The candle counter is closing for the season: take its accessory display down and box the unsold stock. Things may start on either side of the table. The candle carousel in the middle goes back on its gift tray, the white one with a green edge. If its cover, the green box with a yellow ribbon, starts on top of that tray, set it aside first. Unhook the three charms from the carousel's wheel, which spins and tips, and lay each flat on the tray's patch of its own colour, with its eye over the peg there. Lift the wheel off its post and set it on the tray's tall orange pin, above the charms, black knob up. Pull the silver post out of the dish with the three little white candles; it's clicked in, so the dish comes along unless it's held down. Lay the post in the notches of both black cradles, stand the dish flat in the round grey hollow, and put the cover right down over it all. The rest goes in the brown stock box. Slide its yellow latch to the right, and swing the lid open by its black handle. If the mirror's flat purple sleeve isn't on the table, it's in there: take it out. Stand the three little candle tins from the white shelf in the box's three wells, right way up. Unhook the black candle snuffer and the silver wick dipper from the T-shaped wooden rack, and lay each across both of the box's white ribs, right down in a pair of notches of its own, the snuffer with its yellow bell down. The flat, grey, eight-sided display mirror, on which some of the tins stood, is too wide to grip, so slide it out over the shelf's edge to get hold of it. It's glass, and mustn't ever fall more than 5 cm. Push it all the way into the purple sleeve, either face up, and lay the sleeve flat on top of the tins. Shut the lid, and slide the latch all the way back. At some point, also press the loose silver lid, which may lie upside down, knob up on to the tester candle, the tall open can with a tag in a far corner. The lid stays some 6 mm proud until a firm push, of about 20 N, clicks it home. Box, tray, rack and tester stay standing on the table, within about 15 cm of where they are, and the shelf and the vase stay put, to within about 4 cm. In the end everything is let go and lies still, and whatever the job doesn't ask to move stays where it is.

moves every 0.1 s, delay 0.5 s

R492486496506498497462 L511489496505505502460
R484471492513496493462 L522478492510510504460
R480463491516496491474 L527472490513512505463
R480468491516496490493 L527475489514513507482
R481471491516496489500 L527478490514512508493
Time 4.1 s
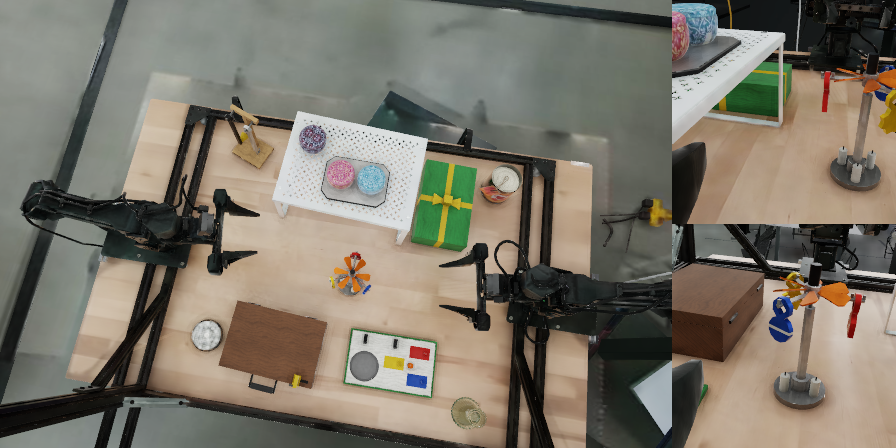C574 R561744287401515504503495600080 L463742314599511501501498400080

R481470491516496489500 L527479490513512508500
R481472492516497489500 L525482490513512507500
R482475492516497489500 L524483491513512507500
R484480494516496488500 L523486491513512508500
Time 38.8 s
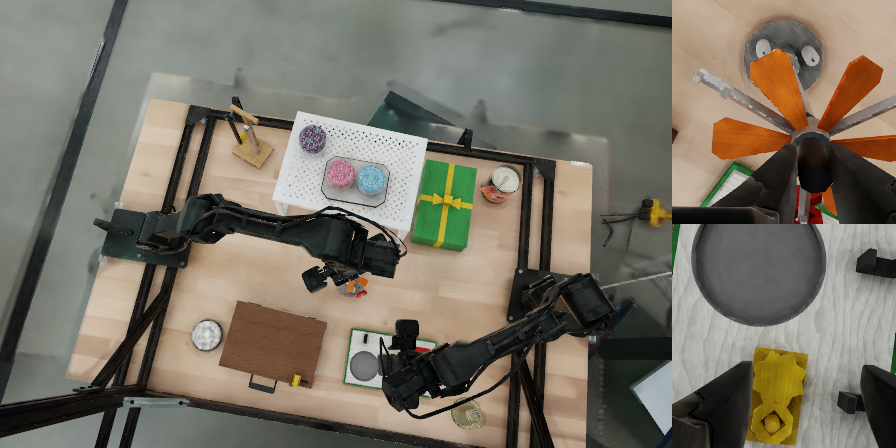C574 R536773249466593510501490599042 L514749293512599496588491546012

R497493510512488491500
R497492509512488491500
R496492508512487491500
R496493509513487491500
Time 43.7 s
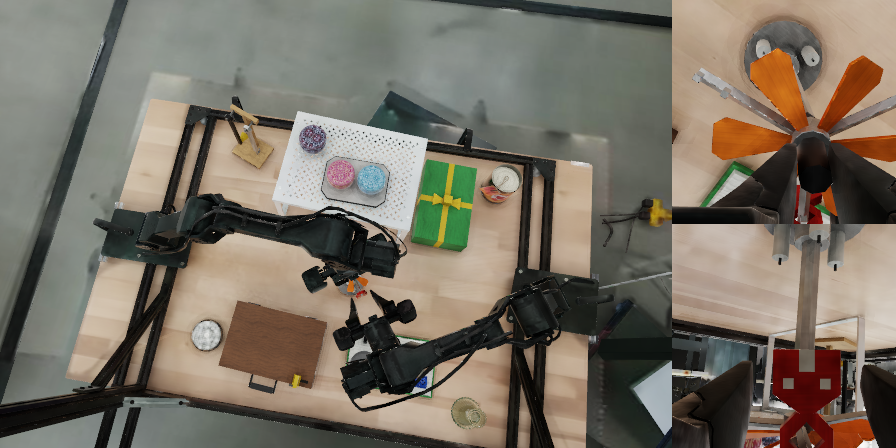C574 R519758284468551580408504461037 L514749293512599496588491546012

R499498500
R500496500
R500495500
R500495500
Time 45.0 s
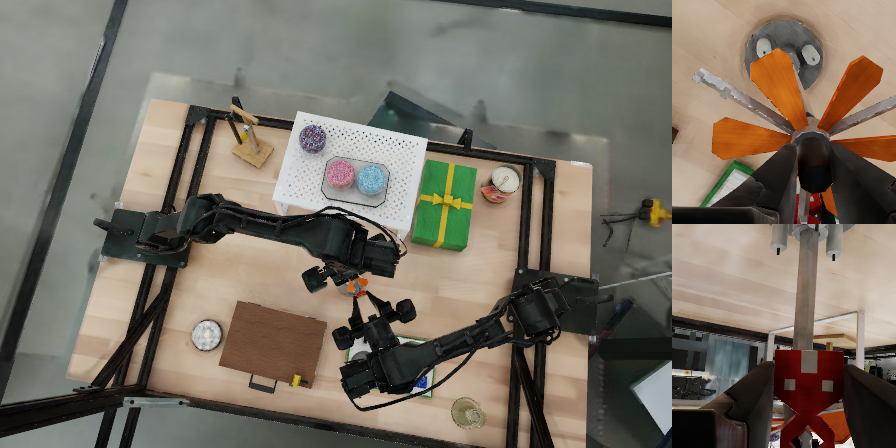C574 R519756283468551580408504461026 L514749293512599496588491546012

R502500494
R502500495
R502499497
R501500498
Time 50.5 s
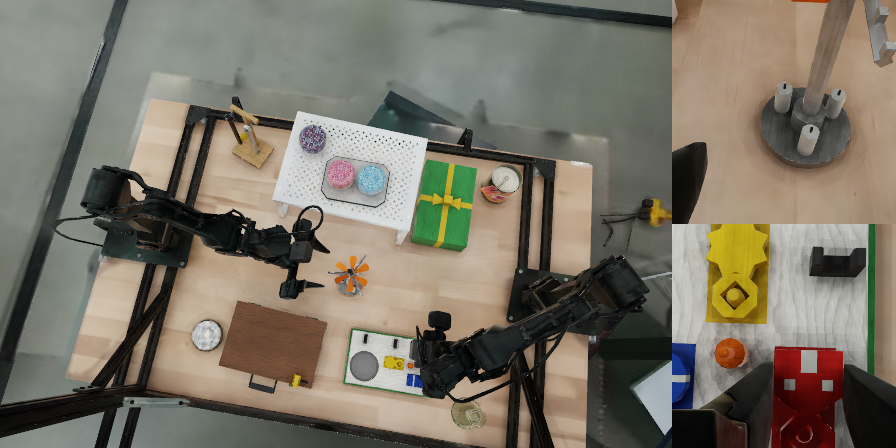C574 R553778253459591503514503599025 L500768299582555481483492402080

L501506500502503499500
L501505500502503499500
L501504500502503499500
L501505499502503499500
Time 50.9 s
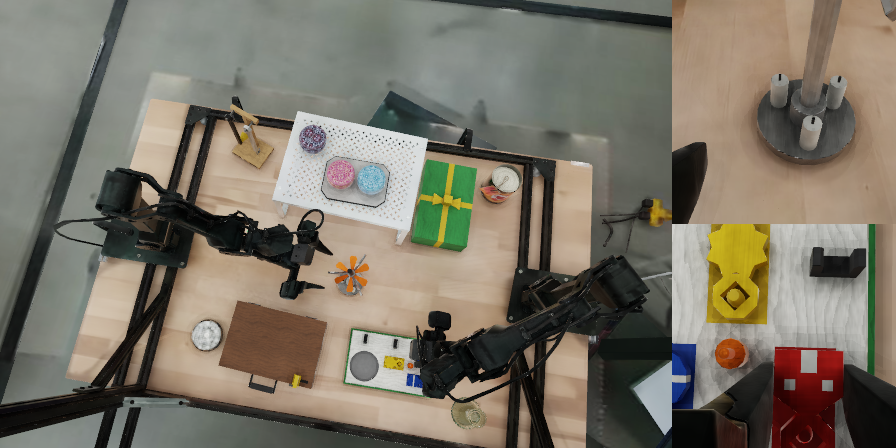C574 R553778253459591503514503599025 L500772298582554479477496403080

L501505500501503499500
L501503500
hold
hold
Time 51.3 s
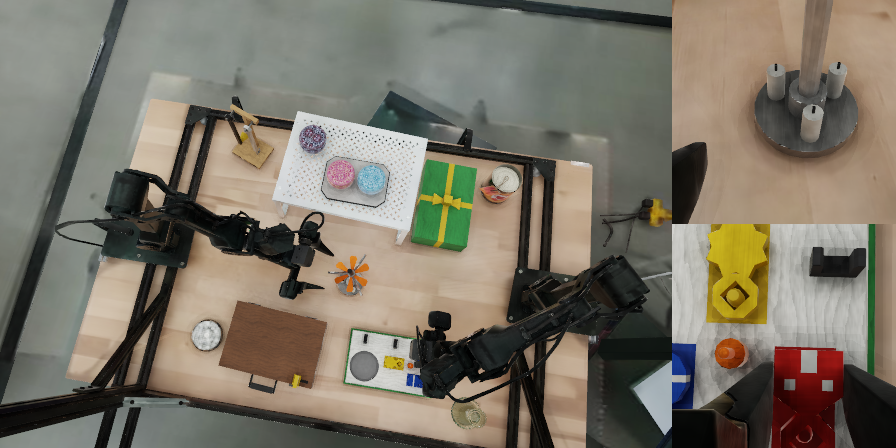C574 R553778253459591503514503599025 L501774298582553477473499404080

hold
R500503499
R500505500
R500505500
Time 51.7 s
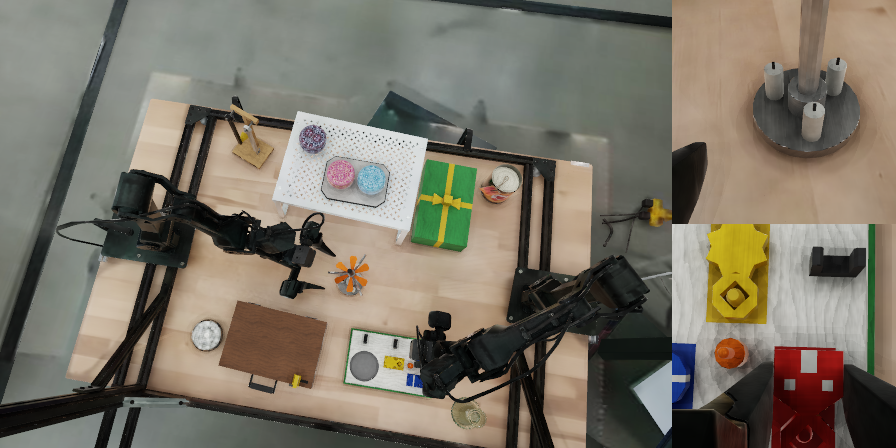C574 R553778253459591503514503599025 L501775298581552475470500404080

R500505500
R500505499
R500503500
R500504501
R500505501
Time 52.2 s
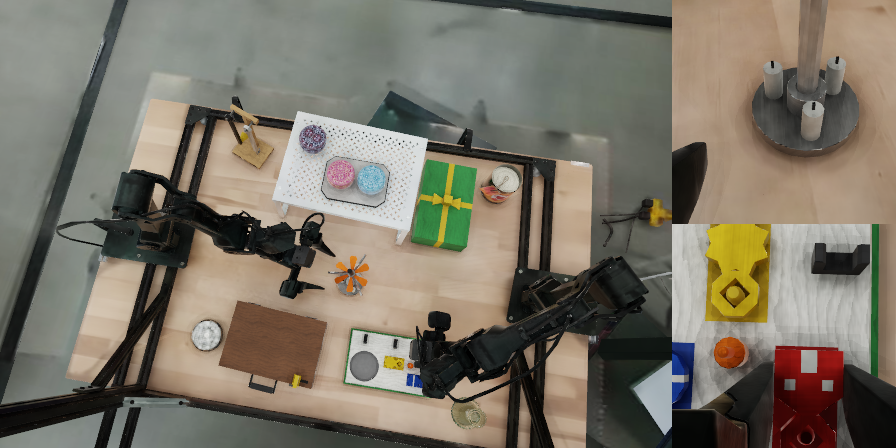C574 R553779252459591503514503599025 L501775298581552475470500405080

R500504500
R500501500500500500514
R500500500500500500512
R500500500500500500509
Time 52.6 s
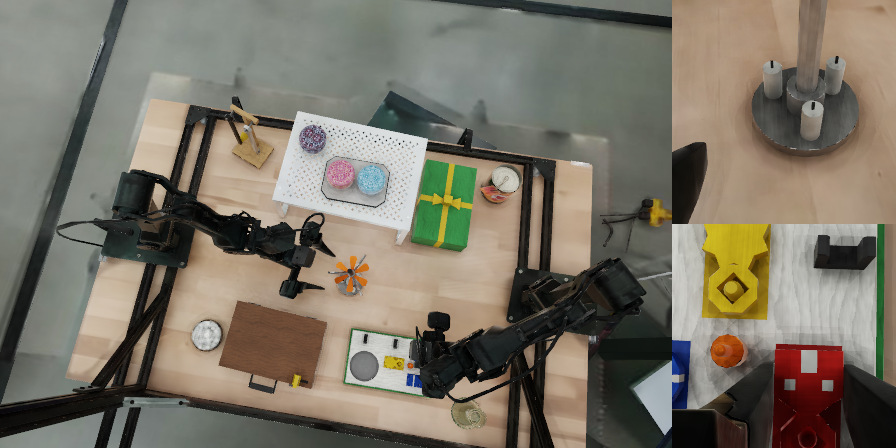C574 R553781252459591503514503599025 L501775298581552475470500405080

hold
hold
hold
hold
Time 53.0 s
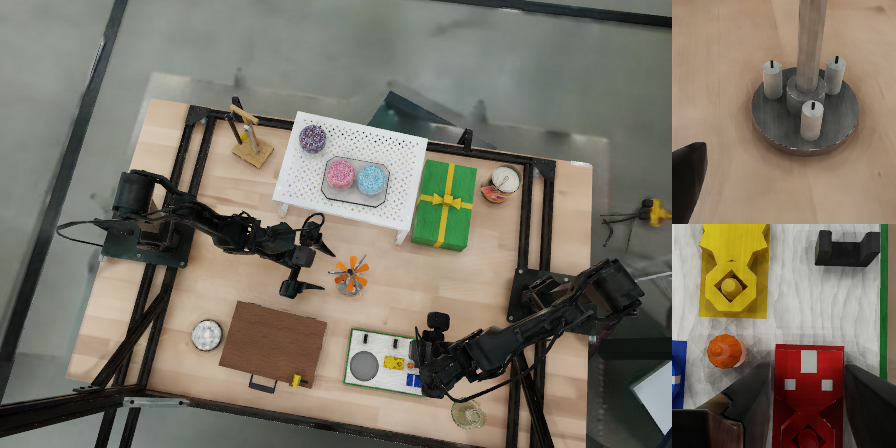C574 R553781252459591503514503599036 L501775298581552475470500405080

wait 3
R498484504500500500495
R495467508501500499495
R486460518501500498500
R480462527500499497500
R475464532500499497500
R474466532500499496500
R473468532500499496500
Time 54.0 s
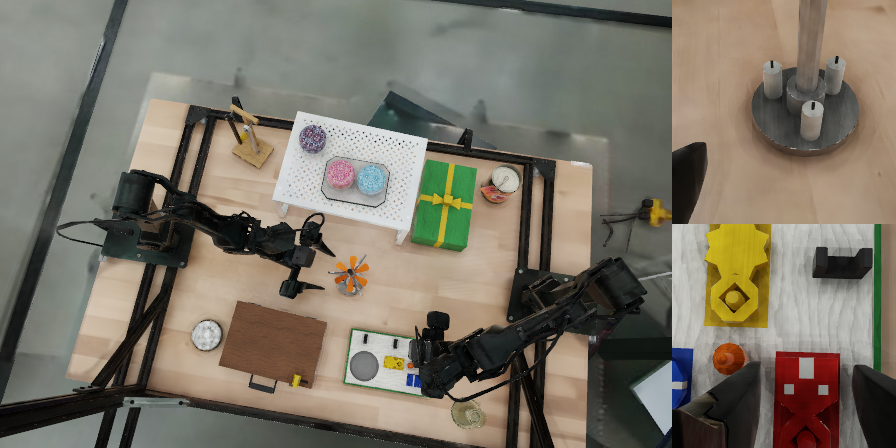C574 R552775254459591504514502599032 L501775298581552475470500405080

R474470533500499496500
R473471534500499496500
R472472534500499496500
R474477530500499496500
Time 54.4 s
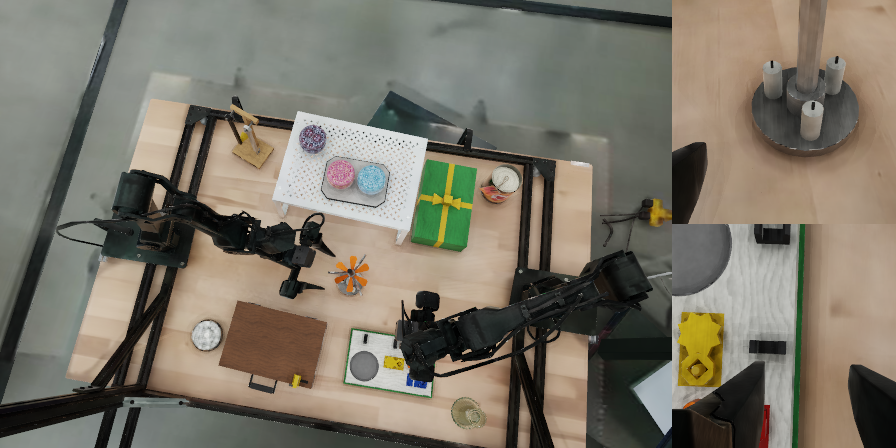C574 R542761265464593504514501599032 L501775298581552475470500405080

R478483526500499497500
R482487521500499497500
R489491513
R491494510
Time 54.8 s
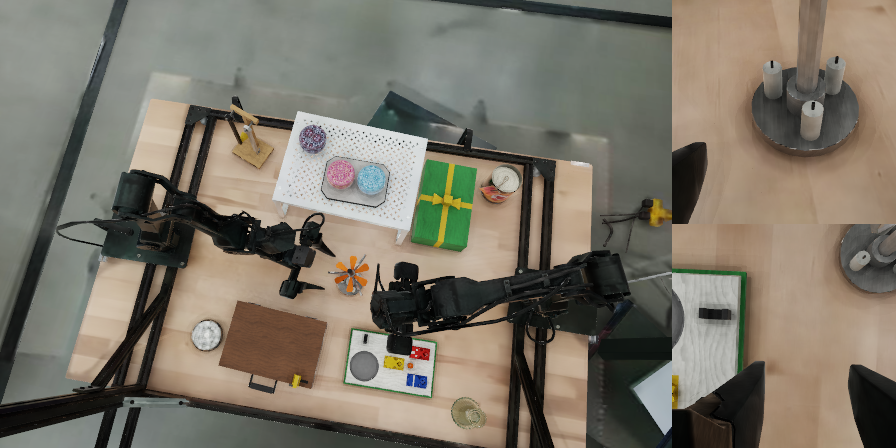C574 R530749278469595503513501599032 L501775298581552475470500405080

R490495511500499498500
R490495512
R493496509
R494496506
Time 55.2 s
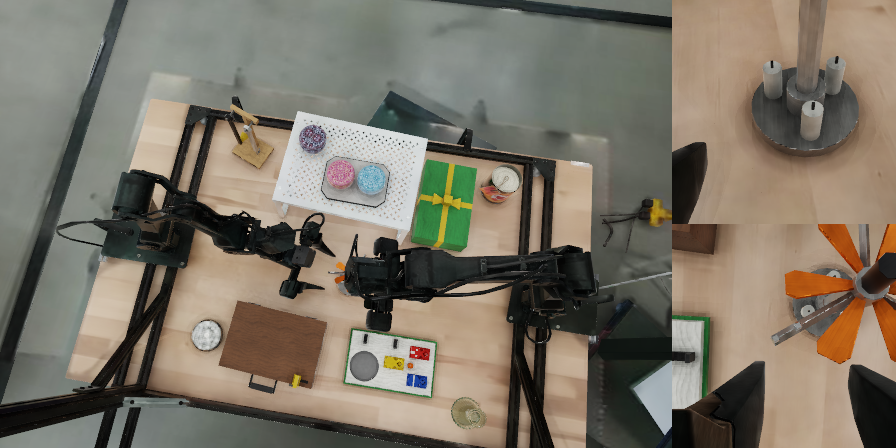C574 R522743287473596503512501599032 L501775298581552475470500405080

R495497505
R496497504500500499500
R496498503
R497499503
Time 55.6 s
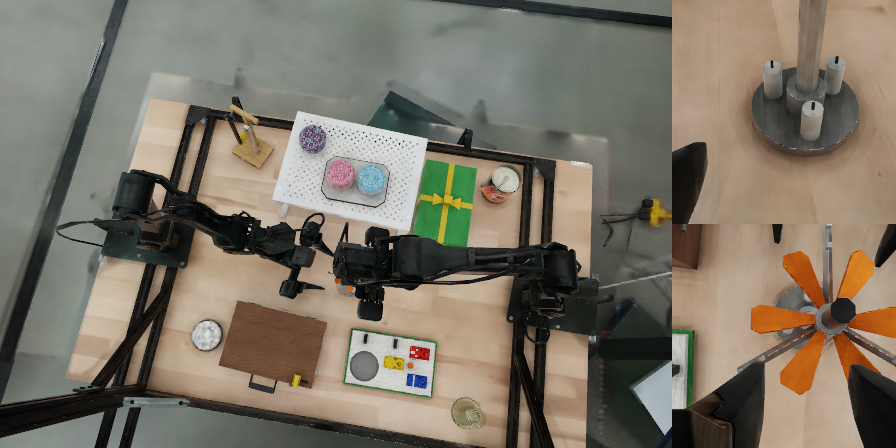C574 R518742291474597503512501599032 L501775298581552475470500405080

R497499503
R497498503
R498498502499500499500
hold
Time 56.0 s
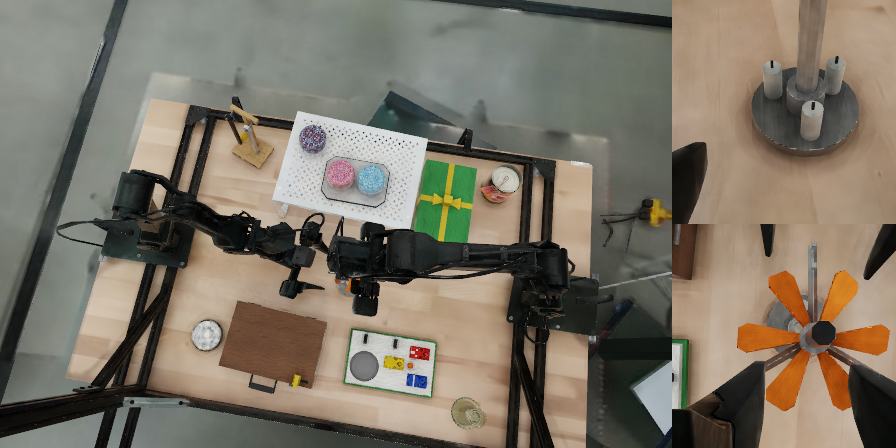C574 R517741293475597502512501599032 L501775298581552475470500405080

hold
hold
hold
hold
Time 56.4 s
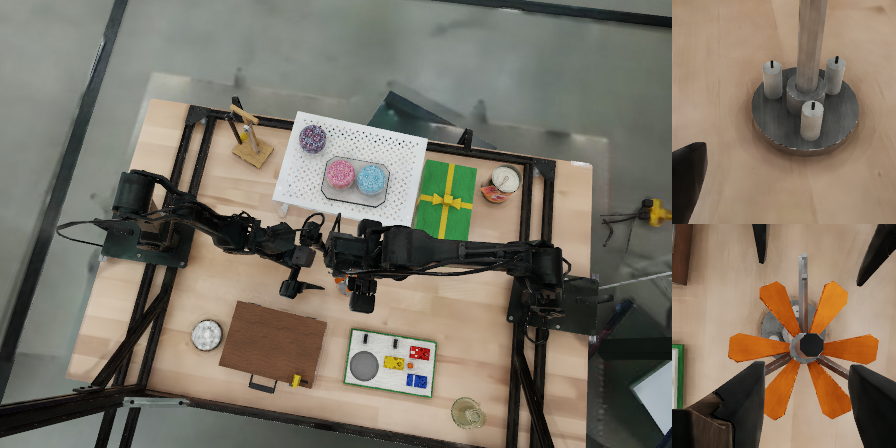C574 R515740294475597502512501599032 L501775298581552475470500405080

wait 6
R497507501
R495514502
R495517502
R495516502
R496513501
R497511501
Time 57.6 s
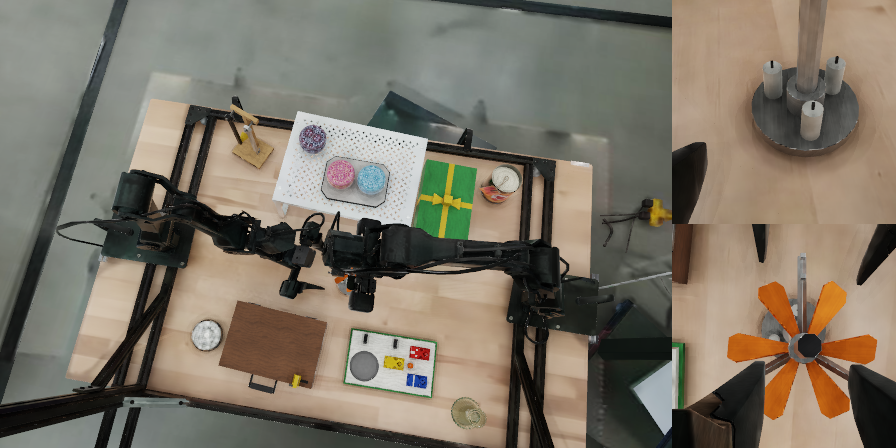C574 R515741294476597502512501599032 L501775298581552475470500405080

R499506501500500500475
R499503500500500500475
R500500499500499500486
hold
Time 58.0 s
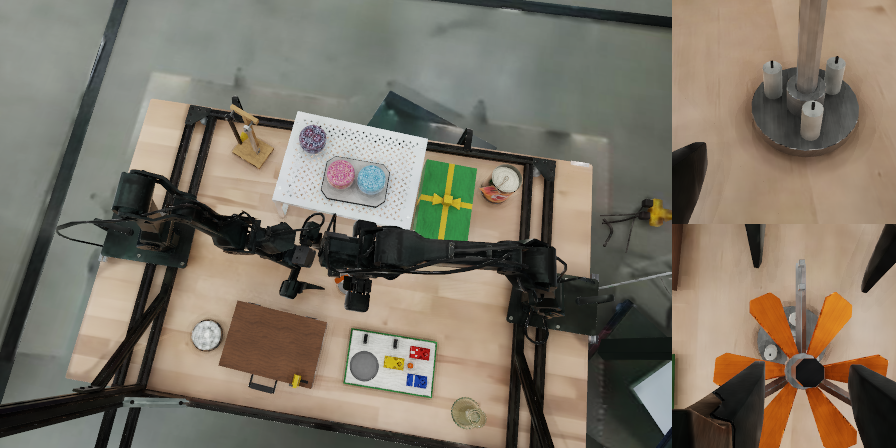C574 R513746295476597502512501599032 L501775298581552475470500405080

hold
hold
R500493500
R501487500
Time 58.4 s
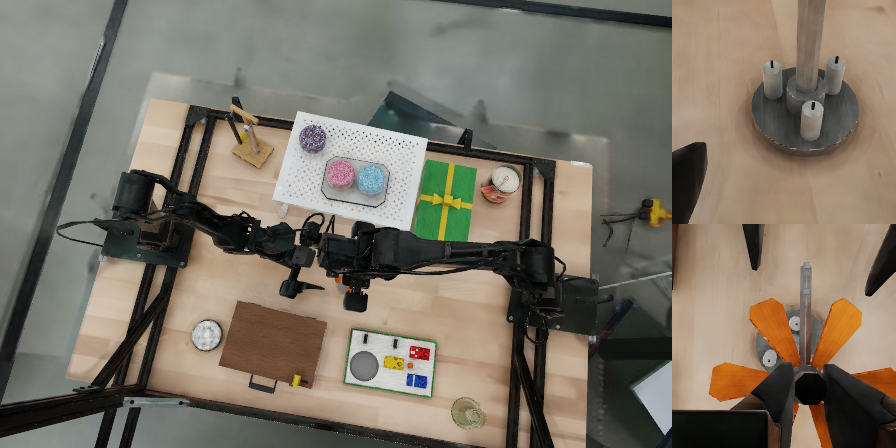C574 R513749295476597502512501599011 L501775298581552475470500405080

R500482499
R501482500
R501490499
R500497500
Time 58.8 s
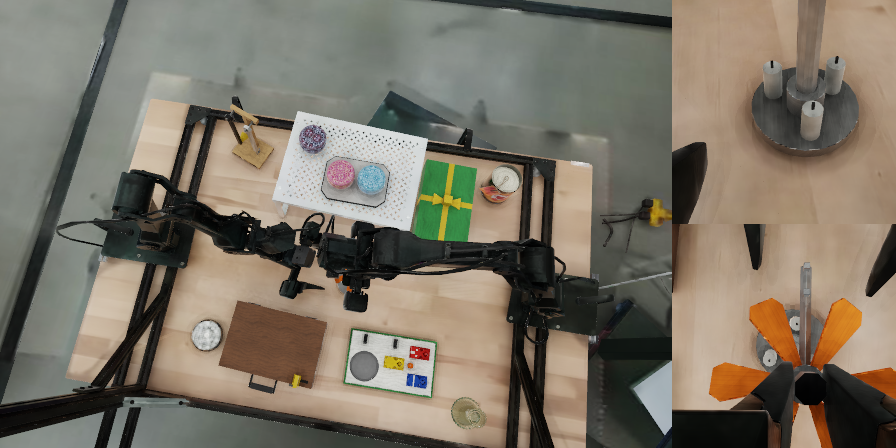C574 R513748295476597502511501599011 L501775298581552475470500405080

hold
hold
hold
hold
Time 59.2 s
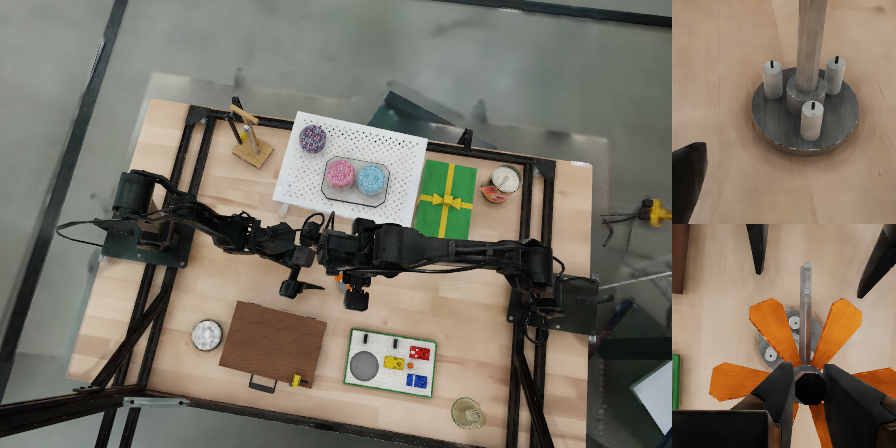C574 R513741295476597502511501599011 L501775298581552475470500405080

R509502487500501501490
R517504475501502503490
R518505472501502503490
R518505474500502504490
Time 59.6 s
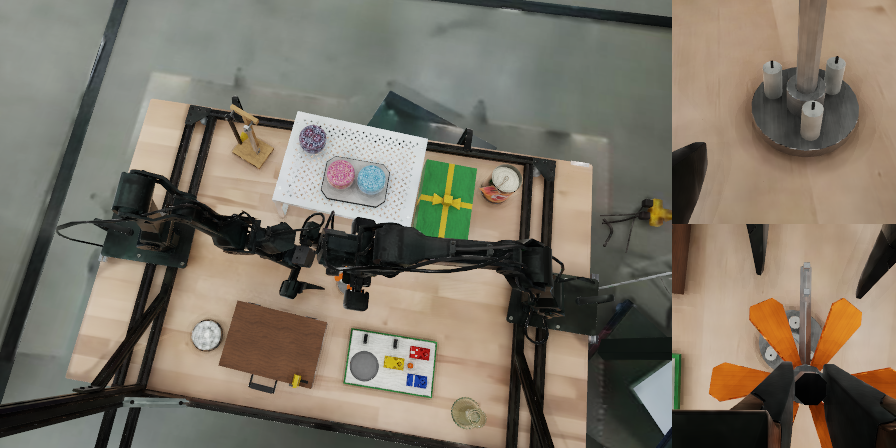C574 R513741295476597502511501599011 L501775298581552475470500405080

R520507472500502504490
R518507473500502503490
R518508474500502503490
R519511472500502503491
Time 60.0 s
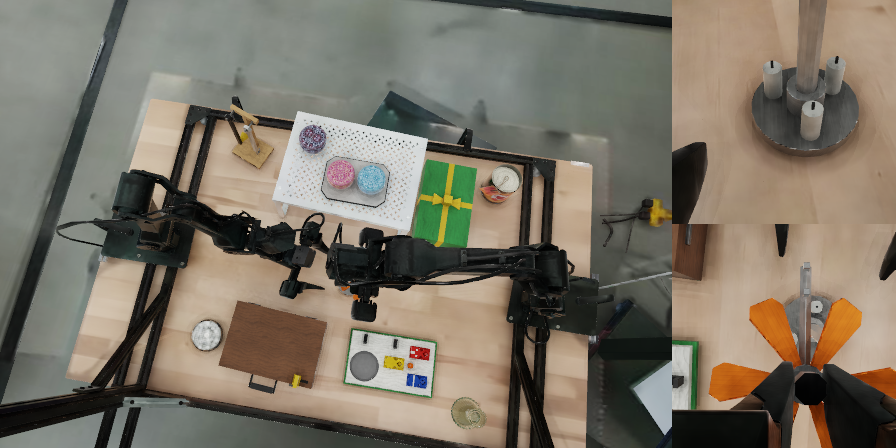C574 R518743287473596503513501599011 L501775298581552475470500405080

R518511473501502503490
R517512474500502503490
R518514474500502503490
R517513474500502503490
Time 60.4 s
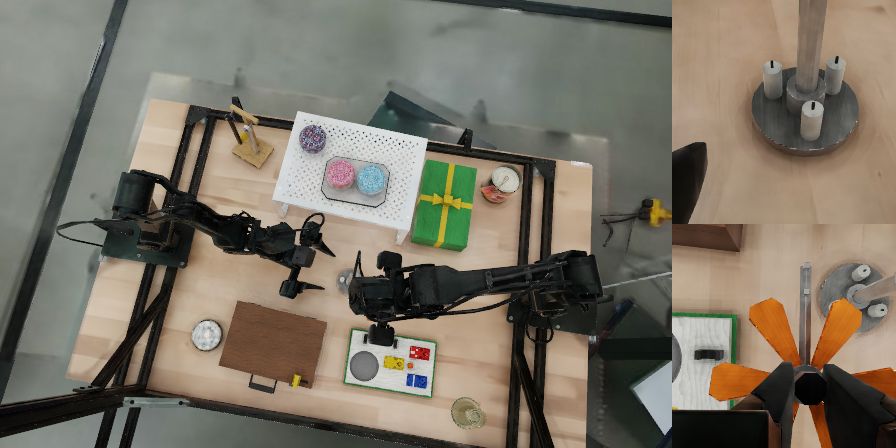C574 R526745277469595504515501599011 L501775298581552475470500405080

R517514474500502503490
R518516474500502503490
R517516475500502503490
R516517476500502503490
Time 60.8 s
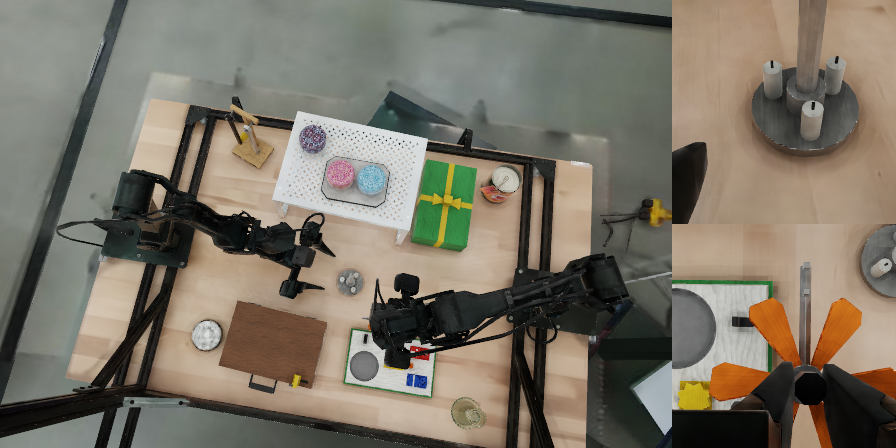C574 R534750266465594505517501598011 L501775298581552475470500405080

R514516479500502503490
R512514482
R510511485500501502491
R506507491
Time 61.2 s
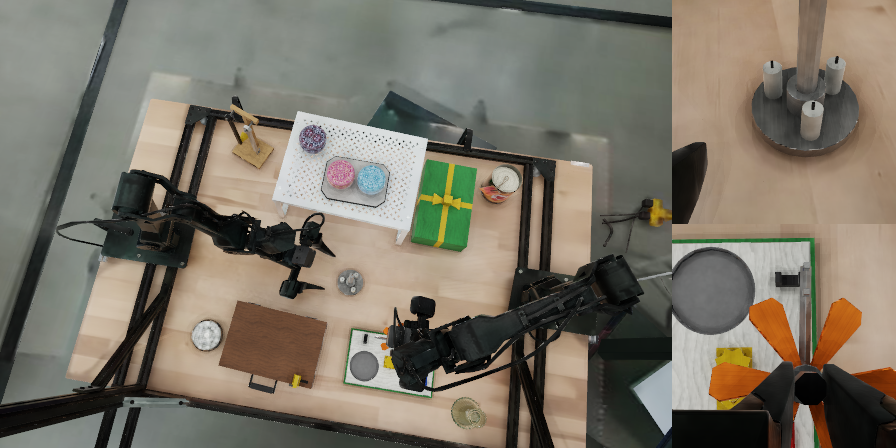C574 R541756256462592506519501598011 L501775298581552475470500405080

R504508495
R503509497
R503510496
R502508496
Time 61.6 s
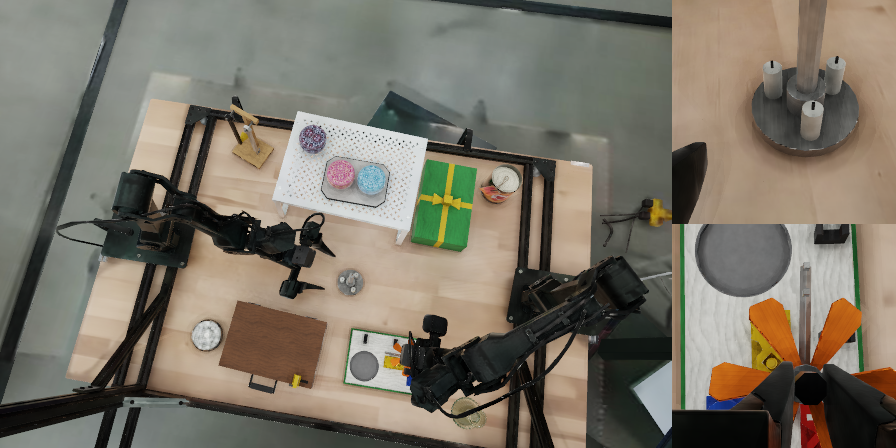C574 R546762249459591507521502598011 L501775298581552475470500405080

R502506497
R502505498
R502506498
R501505498500501501491
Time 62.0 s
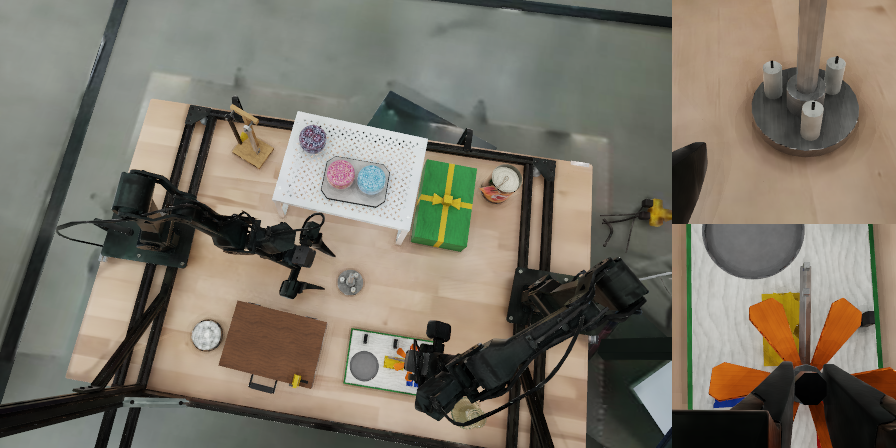C574 R548765247458590508521502598011 L501775298581552475470500405080

R501504498
R501504498
R501502499
hold
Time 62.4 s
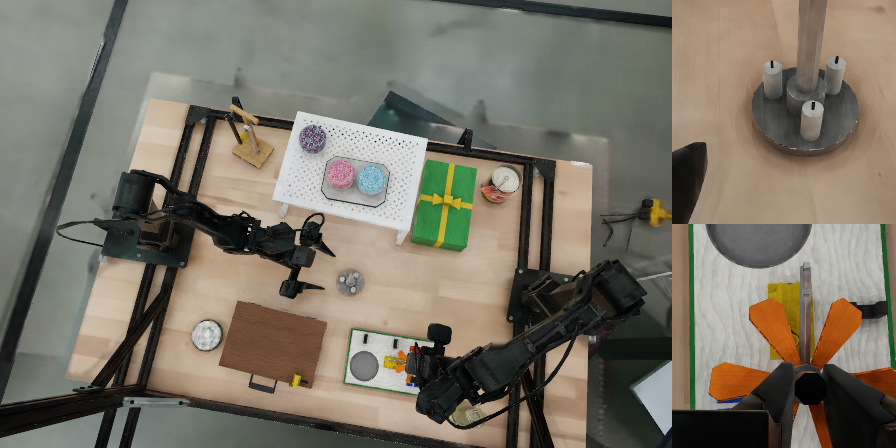C574 R548767246458590508521502598011 L501775298581552475470500405080

hold
hold
R500504500
R501507500
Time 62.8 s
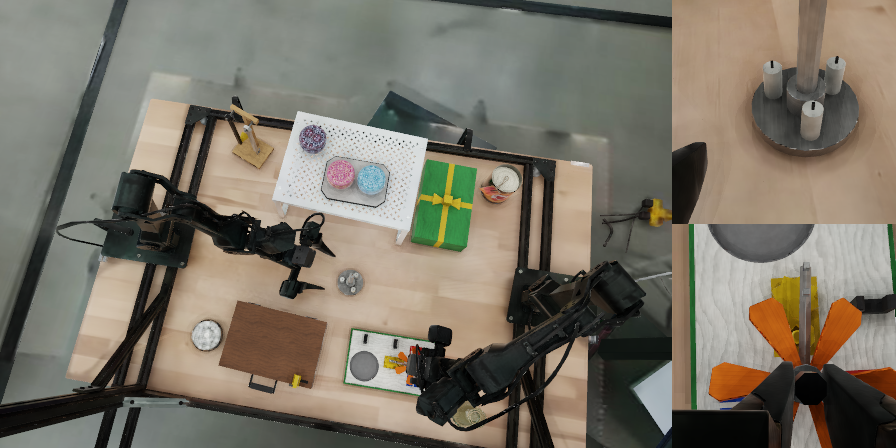C574 R549768245457590508522502597011 L501775298581552475470500405080

R500505500
R500504499
R500505499
R499505500
R499505500
R499505501
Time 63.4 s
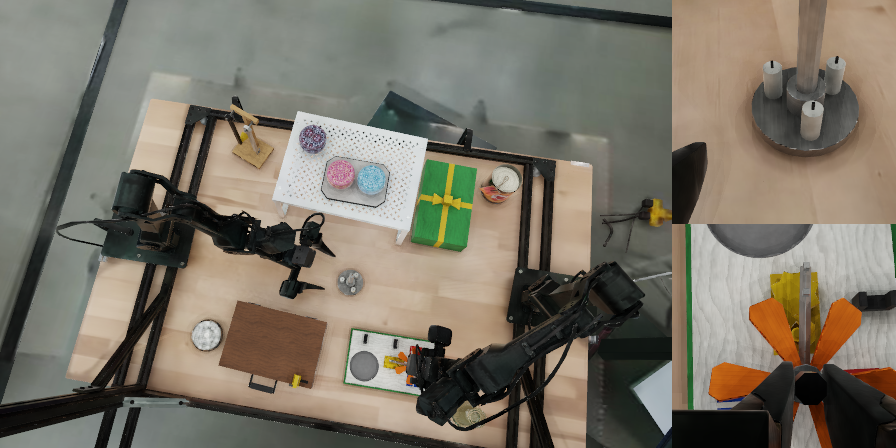C574 R549770245457590508522502597011 L501775298581552475470500405080

R500504500
R500502500500500500515
R500501500500500500515
R500500500501500500512
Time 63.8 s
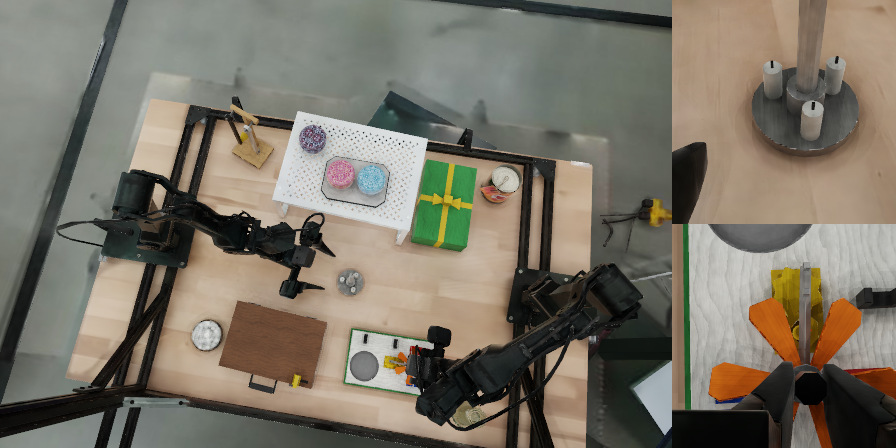C574 R549772245457590508522502597011 L501775298581552475470500405080

hold
hold
hold
hold
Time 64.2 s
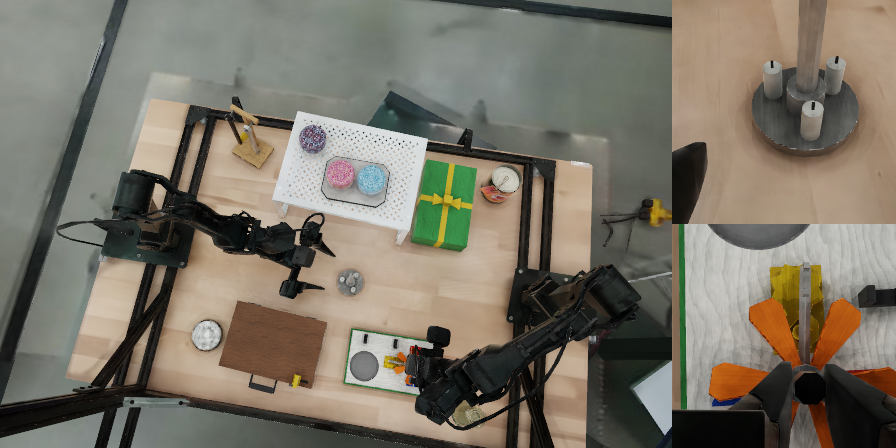C574 R549773245457590508522502597017 L501775298581552475470500405080

hold
hold
hold
hold
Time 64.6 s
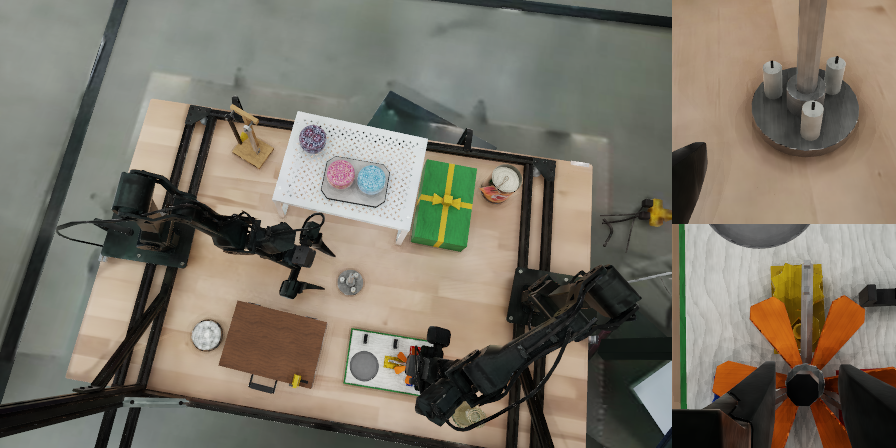C574 R549773245457590509522501597024 L501775298581552475470500405080

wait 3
R498486505500500502507 L504503498
R496472509501500504507 L510505497
R496475508501500504500 L509505498
R491485517502500508500 L509504498
R485491527503501513500 L510505497
R486493526504501512500 L509505497
R486496525504501512500 L509506497
R484496528504501514500 L510506497
R486497525503501512500 L509504497
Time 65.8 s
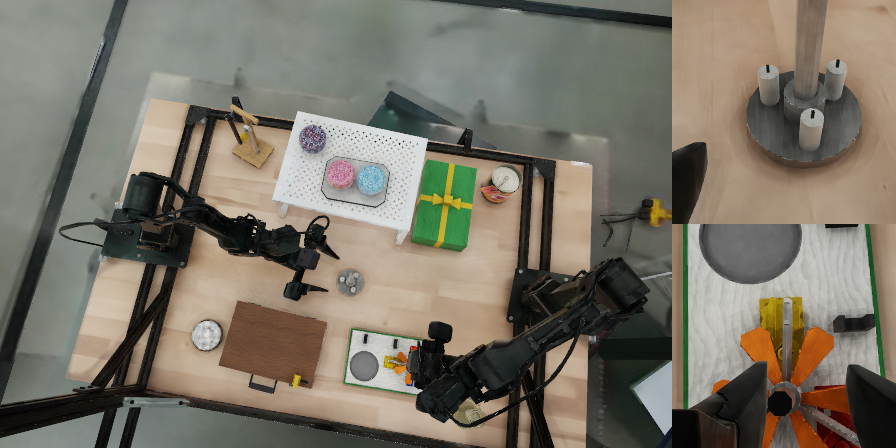C574 R547764249452587509522502597030 L504777297581553475470500405080

R486497524503500513500 L505502499
R484498528504500515500
R487500525504501512500
R487500524504501512500
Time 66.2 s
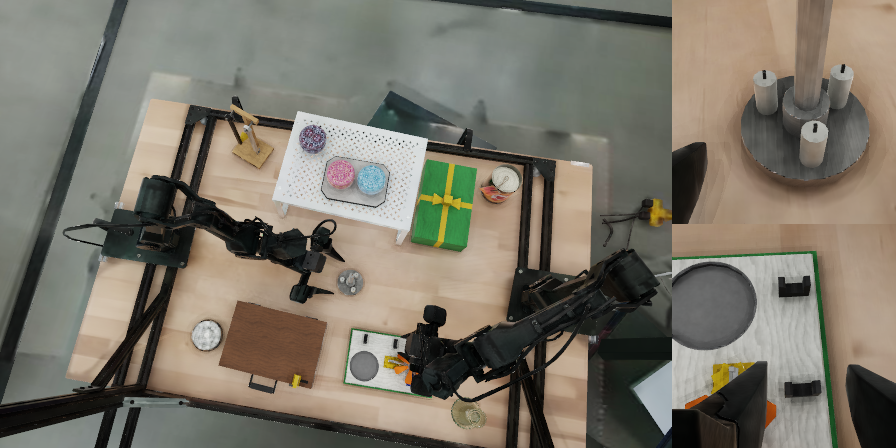C574 R540762260436576514523502597030 L508780296581553475470501405080

R484502529504501514500
R486502525504500512500
R487503523503500512500
R486505523503500513500
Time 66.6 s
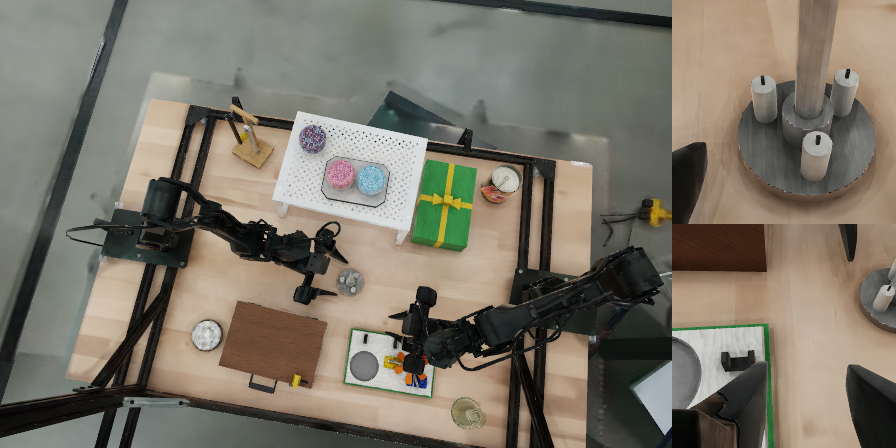C574 R534762270424562517523501597030 L509781295581553475470501405080

R487505524504500512500
R493502512502500507500
R495503511501500505500
R494504511501500505500
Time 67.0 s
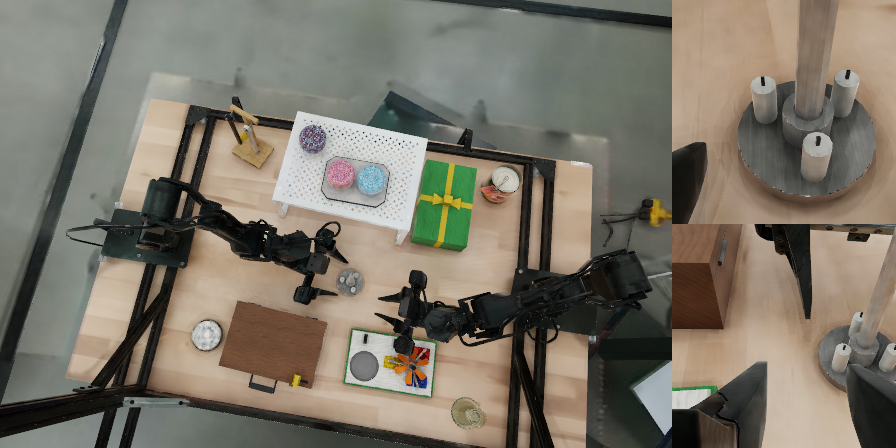C574 R528763279414548520524502597030 L509780295581553475470501405080

R493503513502501506500
R495503508502500505500
R496502507501500504500
R497502506501500503500
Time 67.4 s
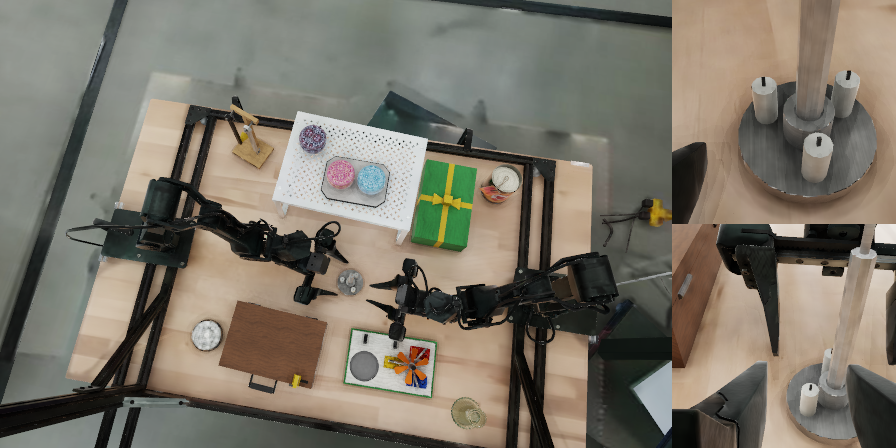C574 R524764286410537521524502597030 L509780295581553475470501405080

R497502505
R497501505501500502500
R497501504501499503500
R498501504
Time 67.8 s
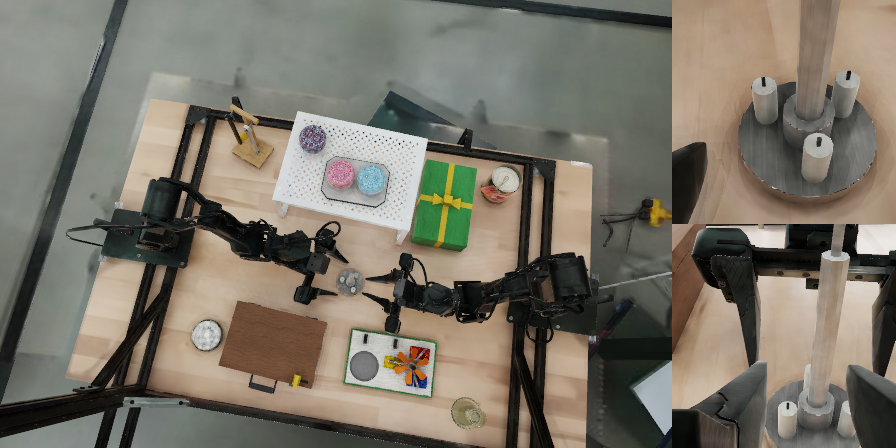C574 R521765290407529522524502597030 L509780295581552475470501405080

R498501503500500502500
R499501502
hold
hold
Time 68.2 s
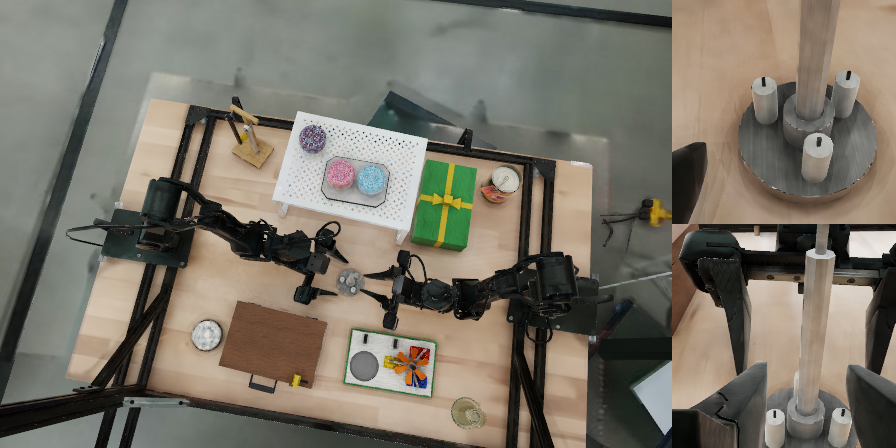C574 R520766292406527523524502597030 L509780295581552475470501405080

hold
hold
hold
hold
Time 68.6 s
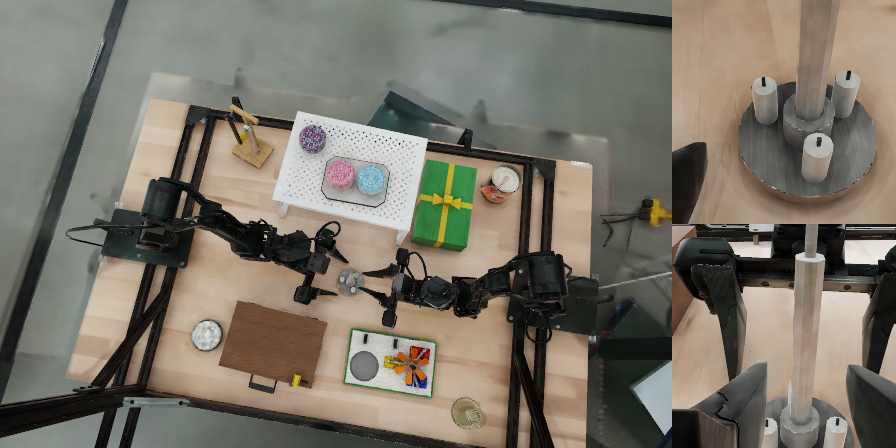C574 R520766293406524523524503597030 L509780295581552475470501405080

R495502501 L504502499
R489502503 L508505498
R492502502 L506503498
R494502502 L505503498
R493502502 L506503498
R492502502 L507503497
R495501501 L504501499
R496501501 L503501499
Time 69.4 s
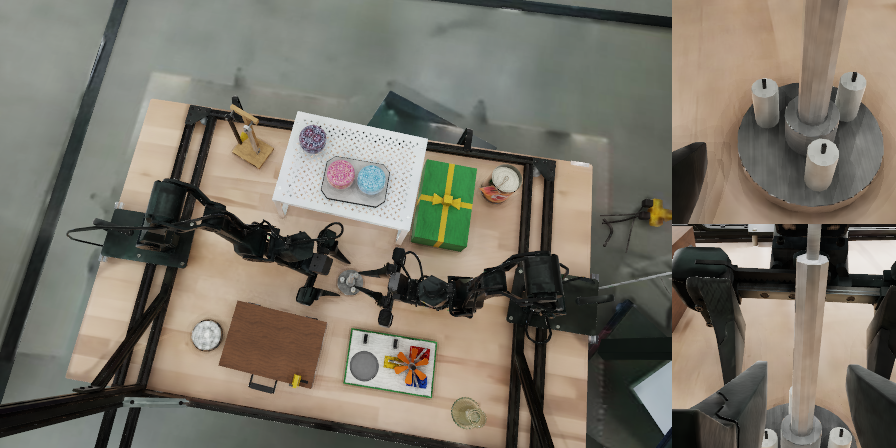C574 R517767294406524523524503597030 L511782295581553475470501405080

R496502501 L504501499
R496501501 L504502498
R496501501 L504502499
R495501501 L504502499
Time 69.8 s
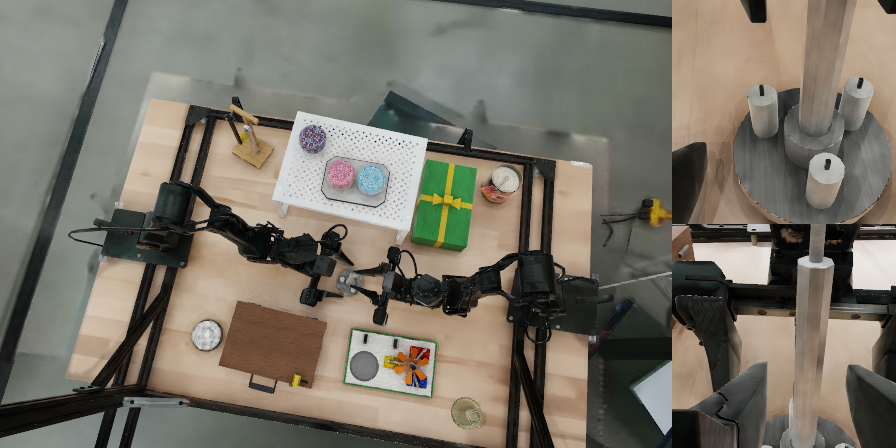C574 R514768294406524523524503597030 L513783294581553475470501405080

R496501501 L504500499
R498501501 L502501499
hold
hold
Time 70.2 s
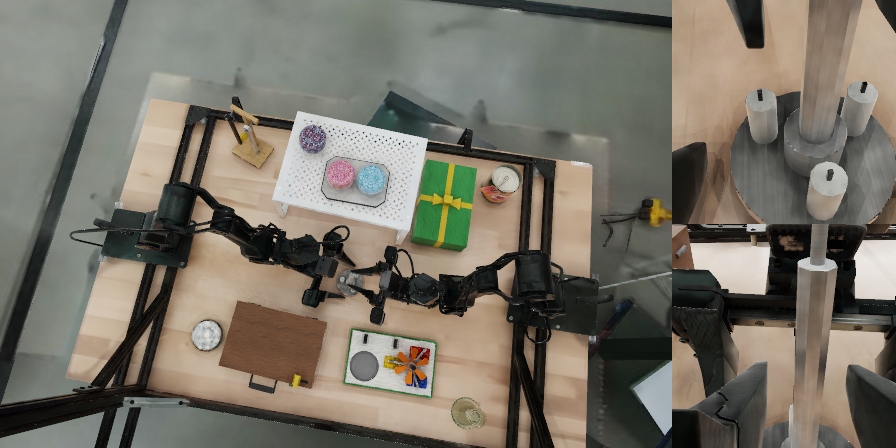C574 R513768295406524523524503597030 L514784294581553475470501405080

hold
hold
hold
hold
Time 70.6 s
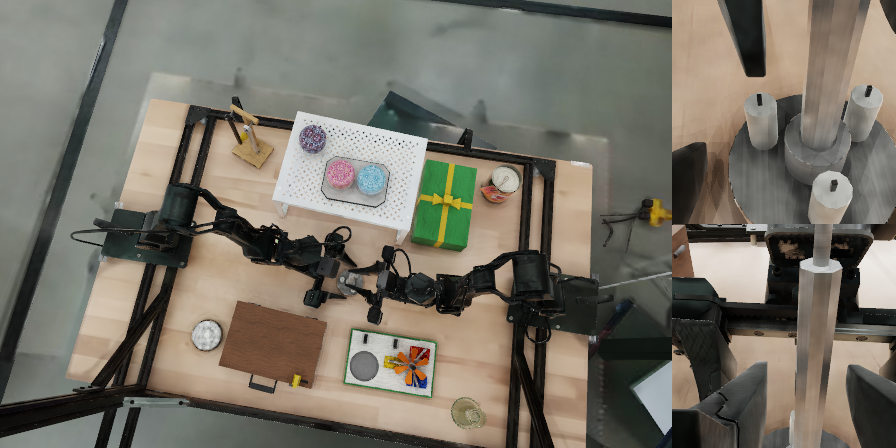C574 R512768295406524523524503597030 L515784294581553475470501405080

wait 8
R500500500501500500470 L500500501500500500474
R500500500501500500470 L501499500500500499474
R500500500500500500483 L500500499500500500484
R500499501500500500490 L500500500500500500490
R500499500500500500490 L500500501500500500490
R500500500500500500491 L500500500500500500490
hold
